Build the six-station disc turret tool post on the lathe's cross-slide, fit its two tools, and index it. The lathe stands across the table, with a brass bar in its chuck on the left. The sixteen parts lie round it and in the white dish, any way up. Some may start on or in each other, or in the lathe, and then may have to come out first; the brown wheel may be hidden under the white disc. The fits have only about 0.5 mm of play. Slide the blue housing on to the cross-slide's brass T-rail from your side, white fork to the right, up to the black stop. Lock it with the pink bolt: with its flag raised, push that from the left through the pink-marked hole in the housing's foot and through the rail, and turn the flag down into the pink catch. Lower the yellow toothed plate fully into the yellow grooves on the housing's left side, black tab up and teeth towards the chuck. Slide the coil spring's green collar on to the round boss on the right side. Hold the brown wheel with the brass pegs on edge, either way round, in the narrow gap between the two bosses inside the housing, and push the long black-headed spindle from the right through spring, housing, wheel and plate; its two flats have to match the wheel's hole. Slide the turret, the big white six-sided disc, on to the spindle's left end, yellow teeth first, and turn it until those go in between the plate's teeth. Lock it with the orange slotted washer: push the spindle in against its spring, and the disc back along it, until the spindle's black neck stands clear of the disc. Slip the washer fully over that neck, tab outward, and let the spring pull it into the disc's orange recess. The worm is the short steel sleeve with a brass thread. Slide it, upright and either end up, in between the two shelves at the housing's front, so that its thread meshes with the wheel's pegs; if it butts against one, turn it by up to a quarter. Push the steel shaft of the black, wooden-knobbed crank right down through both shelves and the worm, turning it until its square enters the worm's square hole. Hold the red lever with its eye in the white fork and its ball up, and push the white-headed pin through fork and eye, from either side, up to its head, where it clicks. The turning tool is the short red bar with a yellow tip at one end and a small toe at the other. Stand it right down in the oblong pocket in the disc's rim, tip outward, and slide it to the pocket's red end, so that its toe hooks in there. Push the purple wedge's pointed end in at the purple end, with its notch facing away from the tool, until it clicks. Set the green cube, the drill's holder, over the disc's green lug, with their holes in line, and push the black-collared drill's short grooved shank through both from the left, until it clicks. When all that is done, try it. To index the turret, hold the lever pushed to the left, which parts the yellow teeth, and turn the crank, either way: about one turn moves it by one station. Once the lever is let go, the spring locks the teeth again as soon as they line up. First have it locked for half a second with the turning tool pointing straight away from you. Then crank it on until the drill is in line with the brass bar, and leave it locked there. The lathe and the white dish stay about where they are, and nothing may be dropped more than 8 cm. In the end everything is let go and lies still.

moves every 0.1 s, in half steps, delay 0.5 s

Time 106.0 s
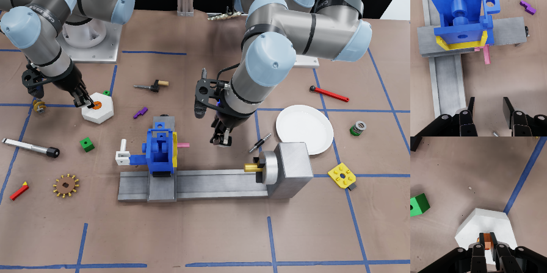C561 R421688380518598505464502593012 L514662341478597510510492599041

R501502502 L537470489501508504500
R501502502 L539472488501510504500
R502502503 L539472488501510504500
R502502503 L541474488501510504500
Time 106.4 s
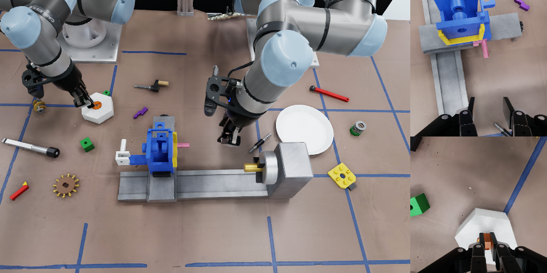C561 R421688380518598505464502593012 L519659340477597511514492599041

R502502503 L540474490501510504500
R502502503 L541476488499510506500
R502502503 L541476488499510506500
R502502503 L543478487499510506500
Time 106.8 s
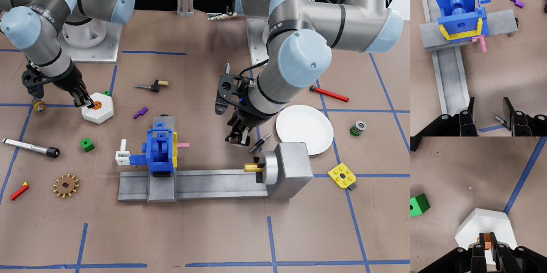C561 R421688380518598505464502593012 L523656338475596513518491598041

R502502503 L541478488501510504500
R502502503 L543480487501510504500
R502502503 L543482487501510504500
R502502503 L543484487501510504500
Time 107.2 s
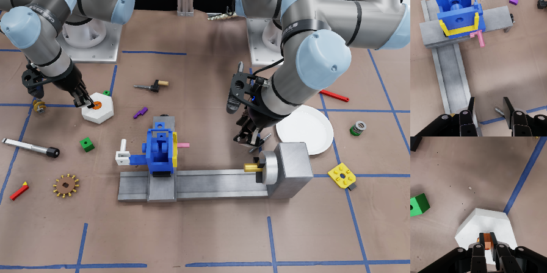C561 R421688380518598505464502593012 L528654337474595515522491597041

R502502503 L543488487501510504500
R501502502 L543488487501510504500
R502502503 L544490489501512504500
R502502503 L546490487501512504500
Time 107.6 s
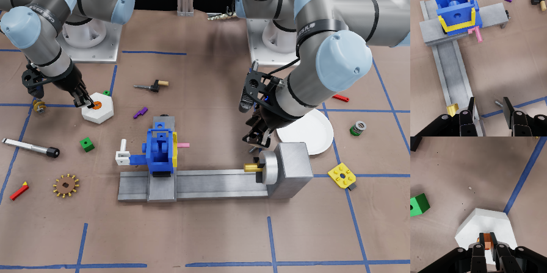C561 R421688380518598505464502593012 L533651336473595516527491596041

R502502503 L544492489501512504500
R502502503 L546494487501510504500
R502502503 L546496487501510504500
R502502503 L547496486501510504500
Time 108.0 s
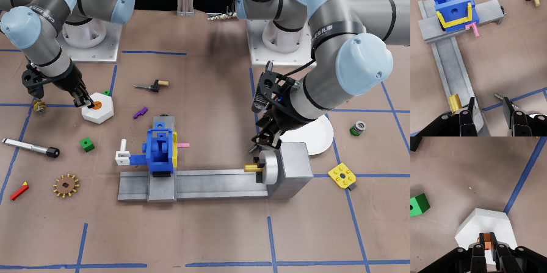C561 R421688380518598505464502593012 L539650335472594518531491595041

R501502502 L546496487501510504500
R502502503 L546498487502510503500
R502502503 L546500487502512503500
R502502503 L547502486502512503500
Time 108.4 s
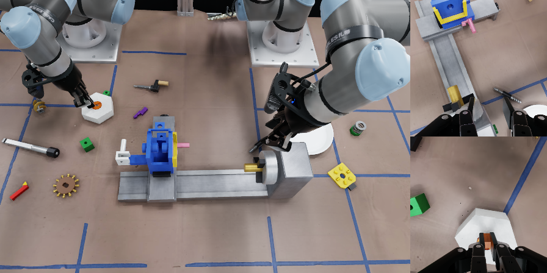C561 R421688380518598505464502593012 L544649333471594520535492593041

R502502503 L546502487501512504500
R502502503 L546502487501512504500
R501502502 L546502487502510506500
R501502502 L547504486502510506500
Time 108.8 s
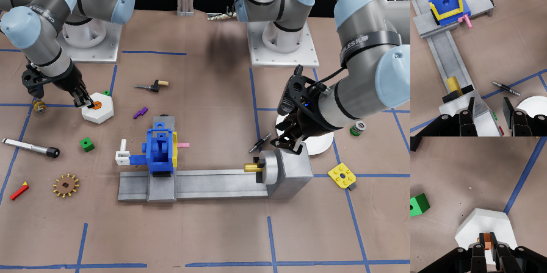C561 R421688380518598505464502593012 L549649332470593522539492591041

R501502502 L546504487501510504500
R502502503 L546504487501510504500
R502502503 L546504487501512504500
R502502503 L547506489501512504500
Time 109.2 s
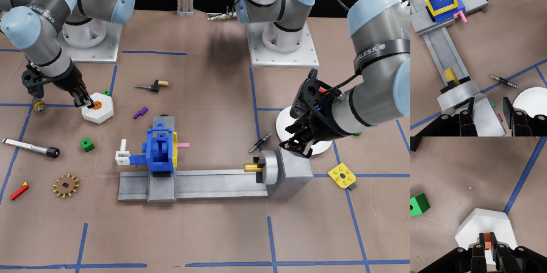C561 R421688380518598505464502593012 L555649331469592524544492589041

R502502503 L546506487502510503500
R502502503 L546508487502510503500
R502502503 L546508487502510503500
R502502503 L547508489501512504500
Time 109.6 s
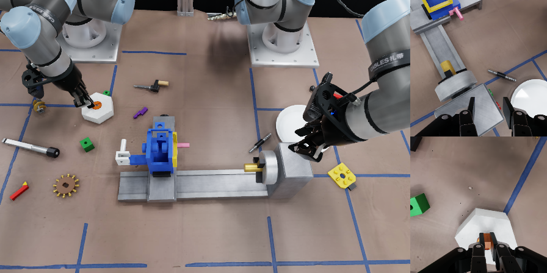C561 R421688380518598505464502593012 L560650329468591526548492587041

R502502503 L546508487501510504500
R501502502 L546510487501510504500
R502502503 L546512487501510504500
R502502503 L546514487501510504500
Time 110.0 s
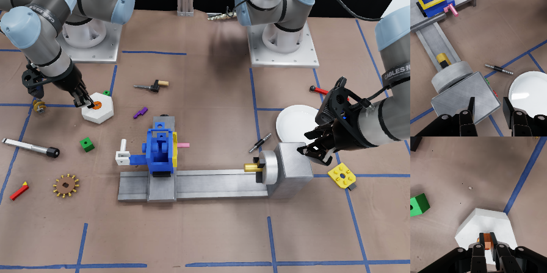C561 R421688380518598505464502593012 L566651328468591528552492585041

R502502503 L544514489501510504500
R502502503 L544514489501510504500
R502502503 L544516489502510503500
R502502503 L544518489502512503500
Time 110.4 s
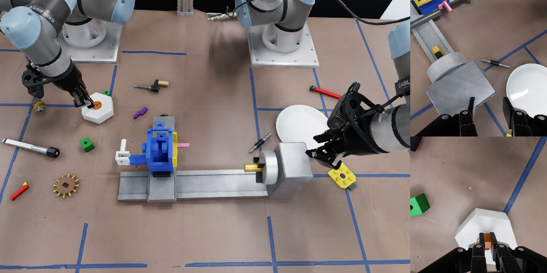C561 R421688380518598505464502593012 L571652327468590530556493583041

R501502502 L541518488502510503500
R501502502 L541518488501510504500
R501502502 L541520488501510504500
R502502503 L543520490501510504500
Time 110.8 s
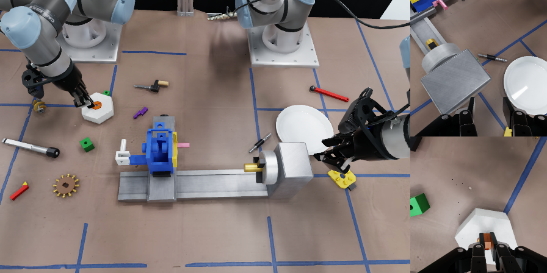C561 R421688380518598505464502593012 L577654326467589532559493580041

R502502503 L541520488501510504500
R502502503 L541522488502510503500
R502502503 L541524488502510503500
R501502504 L541526488502510503500
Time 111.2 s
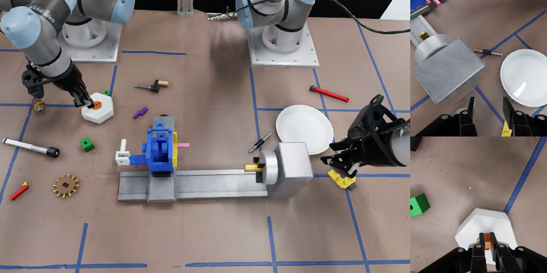C561 R421688380518598505464502593012 L582656324467588534563494577041

R502502503 L540526490501510504500
R502502503 L538526491501508504500
R502502503 L538528491501508504500
L538528491501508504500
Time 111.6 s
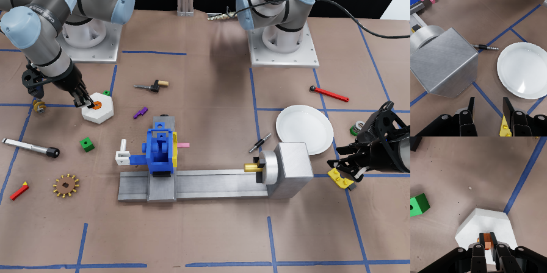C561 R421688380518598505464502593012 L586659323467587536566494575041

L535528490501508502500
R502502503 L535530490501508502500
R502502503 L535530490501508502500
R502502503 L537532489502508503500
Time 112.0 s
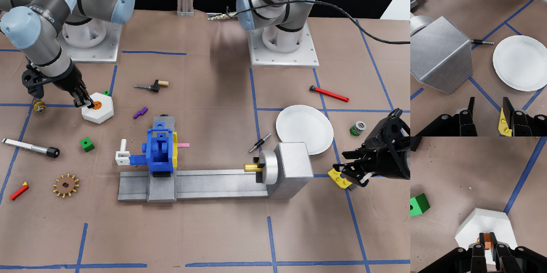C561 R421688380518598505464502593012 L591662322467586538569495572041

R502502503 L535530490501508504500
R501502502 L535532490501508504500
R502502503 L535532490501508504500
R502502503 L535532490500508503500
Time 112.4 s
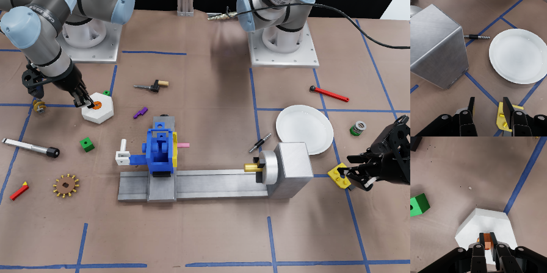C561 R421688380518598505464502593012 L595666321467586539572495570041

R502502503 L534532492501508502500
R501502504 L534532492501508502500
R502502503 L535532490501508502500
R502502503 L535534490502508503500
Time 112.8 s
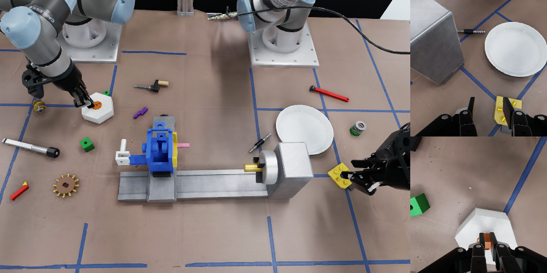C561 R421688380518598505464502593012 L599669320467585541574496567041

R502502503 L535532490501508504500
R502502503 L534532492501508504500
R501502502 L534532492501508504500
R502502503 L534532492500508503500
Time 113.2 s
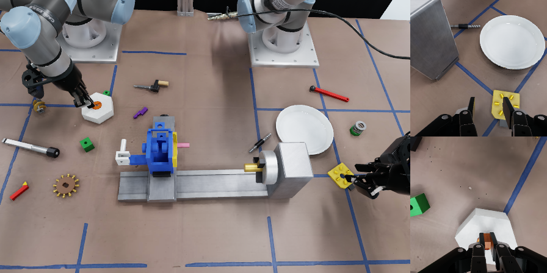C561 R421688380518598505464502593012 L603673319467584543576497565041

R502502503 L533532490501508502500
R502502503 L527524492501506502500
R501502504 L524524492501506502500
R501502504 L522522493501506502500
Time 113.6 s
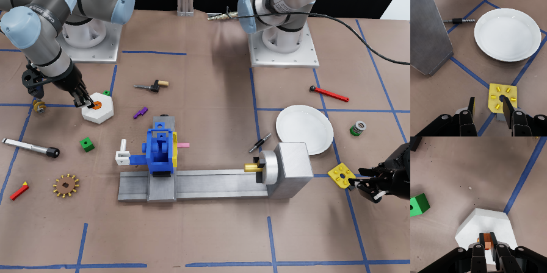C561 R421688380518598505464502593012 L607677318467584544578498562041

R501502502 L522522493501506502500
R502502503 L522522493
L522520493501506502500
L521518494
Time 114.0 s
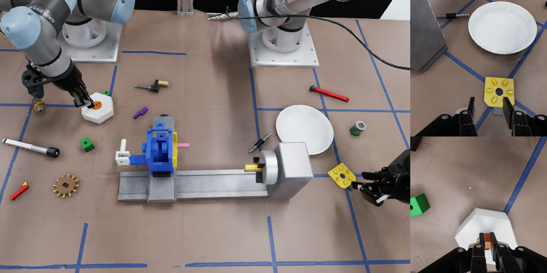C561 R421688380518598505464502593012 L611681317468583545580498560041

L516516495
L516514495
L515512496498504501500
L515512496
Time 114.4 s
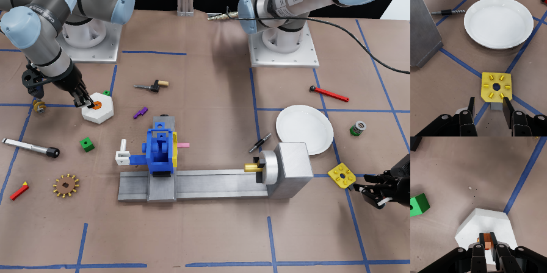C561 R421688380518598505464502593012 L613683317468583547581499558041

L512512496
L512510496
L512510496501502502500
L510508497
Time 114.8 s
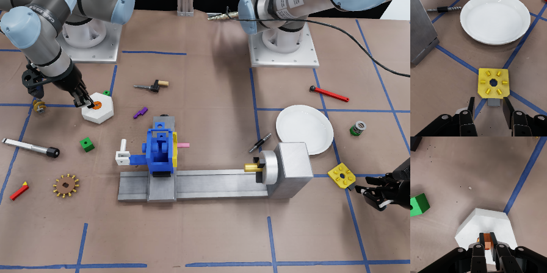C561 R421688380518598505464502593012 L615685316468582547582499557041

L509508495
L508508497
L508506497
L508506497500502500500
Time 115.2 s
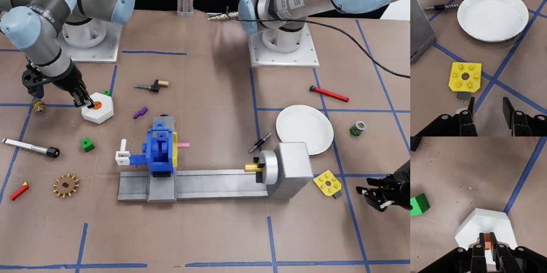C561 R421688380518598505464502593012 L617686316469582547583500556041

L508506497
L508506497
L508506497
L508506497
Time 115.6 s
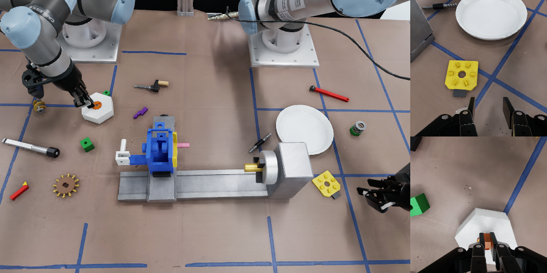C561 R421688380518598505464502593012 L618687316468582548583500555041

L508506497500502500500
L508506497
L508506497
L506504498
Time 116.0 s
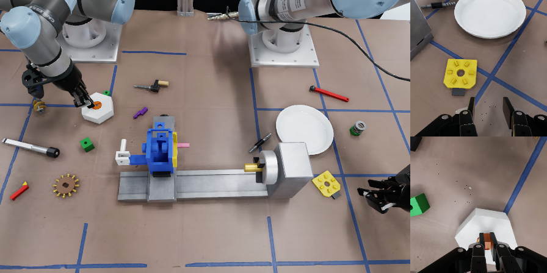C561 R421688380518598505464502593012 L618688315468582548584500555041

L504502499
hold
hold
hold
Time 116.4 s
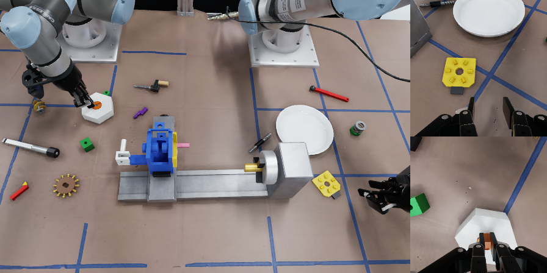C561 R421688380518598505464502593012 L619689315469582548584500554041

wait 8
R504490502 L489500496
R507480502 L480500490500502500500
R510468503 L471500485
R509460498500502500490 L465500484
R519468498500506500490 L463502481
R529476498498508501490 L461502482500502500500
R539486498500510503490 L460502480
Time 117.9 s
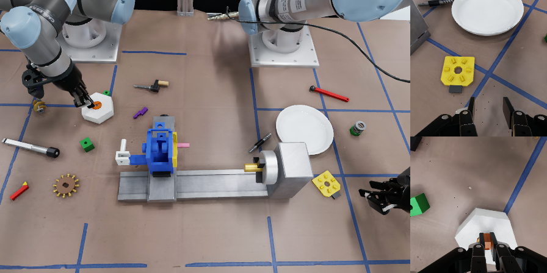C561 R422688380518598505464502593012 L620689315469582548584500554041

R543492497500512503490 L461500482
R548494496500512503490 L460500480500504500500
R548498496500514503490 L460500480
R549498495501514502490 L460500480
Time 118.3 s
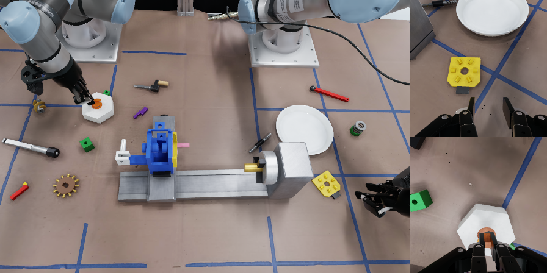C561 R423684380518598505465502594012 L616689313469582549585500553041

R548500496501514502490 L460500480
R549500495500514500490 L465508491
R549500495498514501490 L473516501
R549500495498514501490 L477524510
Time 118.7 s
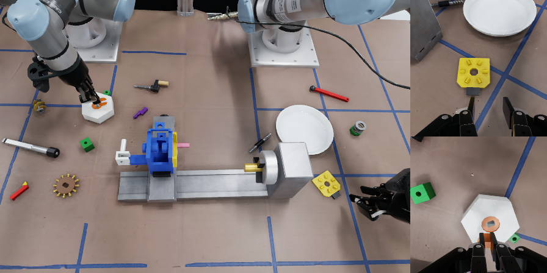C561 R428683380517598504469501595012 L611689311470582549585500553041

R549498495500512503490 L481530515
R550498497500512503490 L483532518
R550498497501512502490 L483530518
R550498497501514502490 L485530519
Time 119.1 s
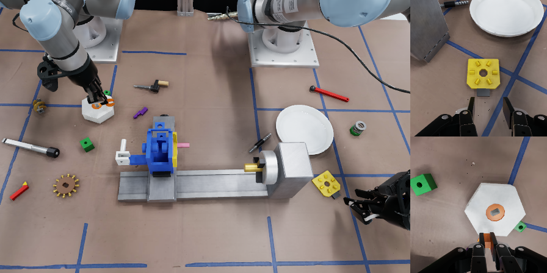C561 R434683379517599503475501597012 L607690309470582549586500552041

R548498496501514502490 L485530519
R548498496500514503490 L487524515
R548500496500514503490 L490518513
R550500497500514503490 L492512509
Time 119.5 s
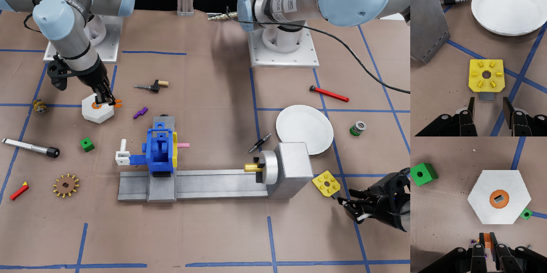C561 R440683379516599502480501598012 L605694311470582550586500552041

R550500497498512501490 L493508508
R550498497500512500490 L495504504498500501460
R550498497500512500490 L497502502498500501460
R549498495501514502490 L496500501498500501460
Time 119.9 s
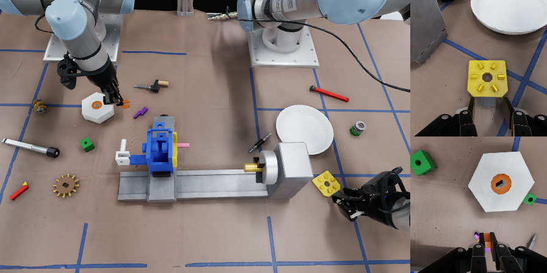C561 R446683379515599502486500599012 L603697313470582550586500552041

R549500495500514503490
R549500495500514503490 L497496500500500500473
R549500495500514503490 L499496498500500500477
R550500497500514503490 L500496500500500500477
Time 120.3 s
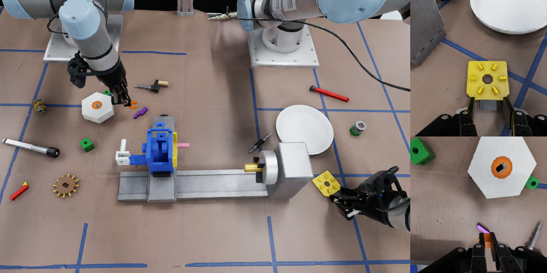C561 R452683378515599501491501600012 L603699314470582550586500552041

R549500498501514502490 L500498500500500500477
R549500498501512502490
R549500498501512502490
R549500495498512501490
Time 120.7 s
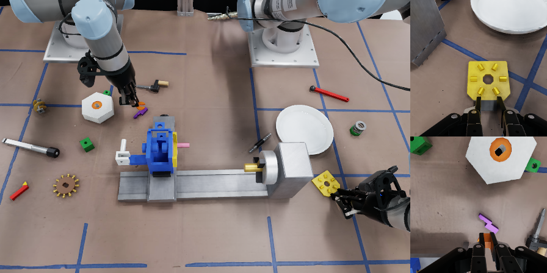C561 R458683378514599500497500600012 L603699314470582549586500552024

R549500495498514501490
R549502495498514501490
R550502497500514503490
R550502497501514502490
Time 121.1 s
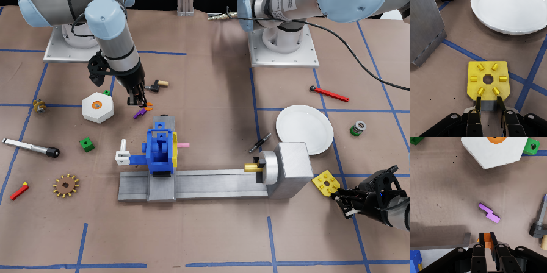C561 R463683378513599500503500600012 L603698314470582549586500552024

R549502498501514502490
R549502498501514502490
R549502495501512502490
R550502497500512503490
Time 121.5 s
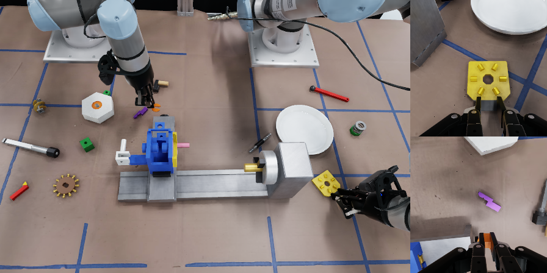C561 R469683377512599498509501600012 L603698314470582549586500552024

R549502495500512503490
R550502497500514503490
R550504497500514503490
R550504497501514502490
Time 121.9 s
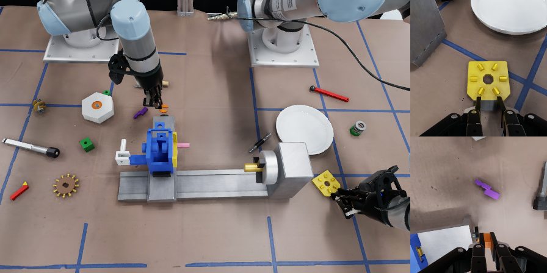C561 R475683377511599498514500599012 L603698314470582549586500552024

R548504496500514500490
R548504496500514500490
R548506496498512501490
R550506497500512503490
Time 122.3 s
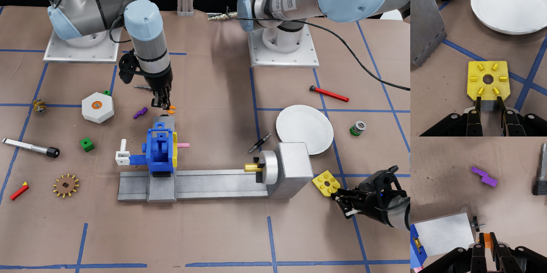C561 R481683376510599498520500598012 L603698314470582549586500552024

R550508497500512503490
R550510497500512503490
R549512498501514502490
R548512496501514502490
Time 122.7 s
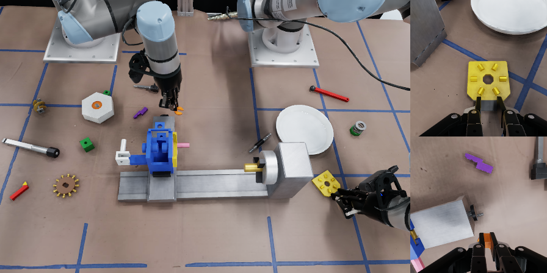C561 R487684376509600497525500597012 L603698314470582549586500552024

R546512497501514502490
R536510498501510502490
R532514498501508502490
R529516498501508502490
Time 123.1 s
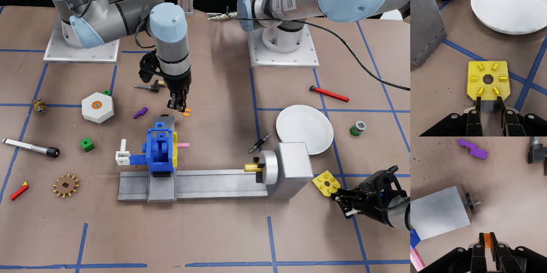C561 R493685375508600496530501595012 L603698314470582549586500552024

R529520498500508500490
R529520498498508501490
R526520498498506501490
R524518499498506501490
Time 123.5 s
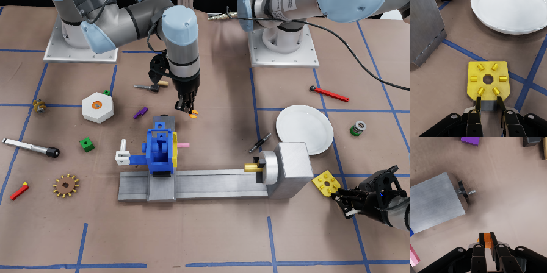C561 R498686375507600496535501594012 L603698314470582549586500552024

R520518500
R517518499
R514518499500504500490
R512516499
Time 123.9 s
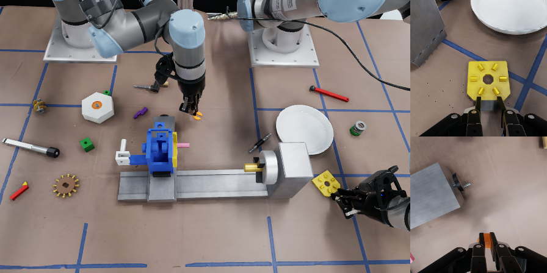C561 R501688375507600496538501592012 L603699314470582549586500552024

R509516498
R509514498
R507514500
R507512500
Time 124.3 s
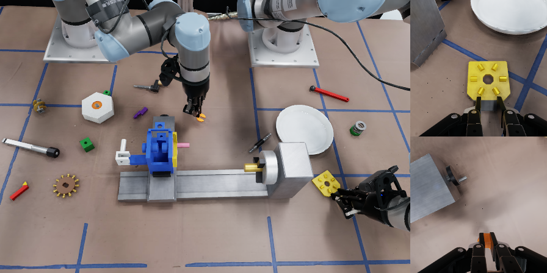C561 R503690375506600496540502592012 L603699314470582549586500552024

R504512499
R503510500
R503510500
R503510500
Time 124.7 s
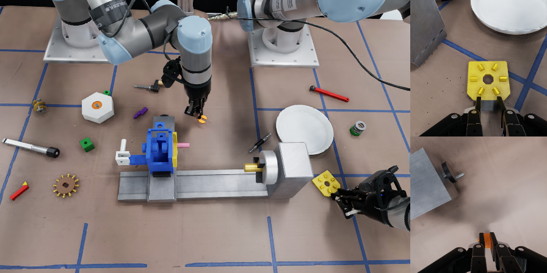C561 R504692375506600496541501591012 L603699314470582549586500552024

R501510502
R500510500
R500510500
R498510501
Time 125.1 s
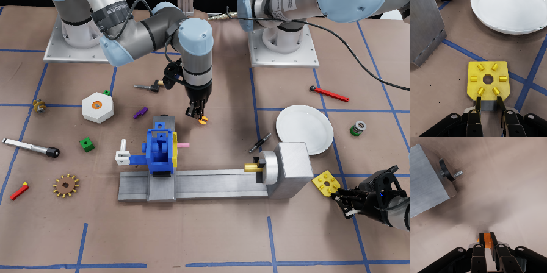C561 R505693374506600495541502591012 L603699314470582549586500552024

R498510501
R498510501
R498512501
R498510501
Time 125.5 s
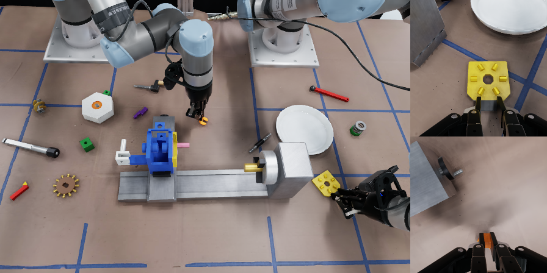C561 R505694374506600495541502591012 L603699314470582549586500552024

R498508501
R500506500
R500504500
hold
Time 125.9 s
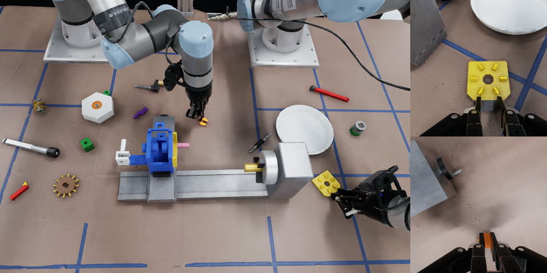C561 R505695374506600495541502591012 L603699314470582549586500552024

hold
hold
hold
hold
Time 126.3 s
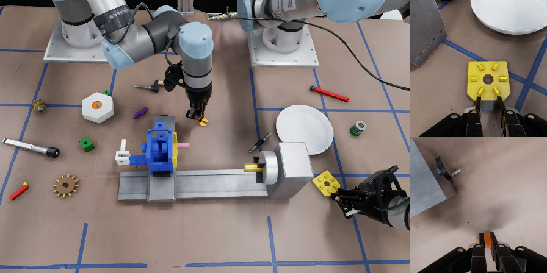C561 R505696374506600495541502591012 L603699314470582549586500552024

hold
R498500501501502502514 L500488500
R498500501501502502514 L500476500
R498500501501502502514 L500464500
R500500500501500502514 L500454497
R500500500500500500514 L499450498
L497448500497502500490
L496448501
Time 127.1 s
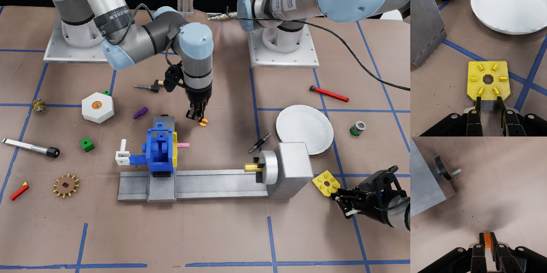C561 R505696374506600496541501591012 L603698314470581550586500552024

L494448502
R501488502 L494448505496504501490
R500476503 L490450507494504502490
R497464502 L489450509494506502490
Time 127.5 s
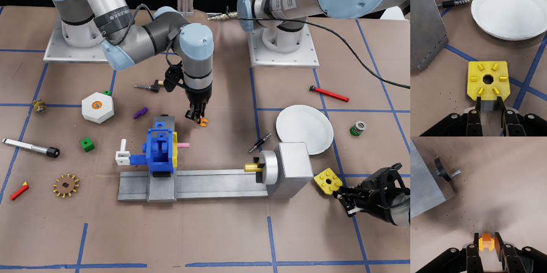C561 R505696375506600496541501591026 L602694314470581550586500552024

R495458504 L487452510494506502490
R488458504500494500507 L487452510494506502490
R479462506500488503507 L486452511494506502490
R473464508500484503507 L486452511494506502490
